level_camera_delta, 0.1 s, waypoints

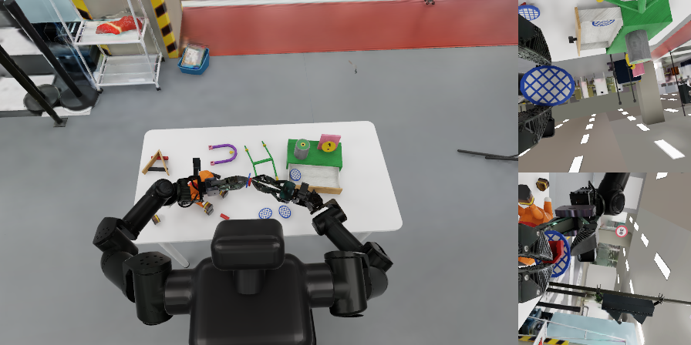R -16 1082 547, -94 -11 33, 35 -15 92, 4. L -44 1081 540, 98 3 19, 6 -98 -17, 49. Camera 1280, 0 88 47, 100 0 0

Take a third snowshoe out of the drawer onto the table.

R500500499500500500496 L500500500500500500457
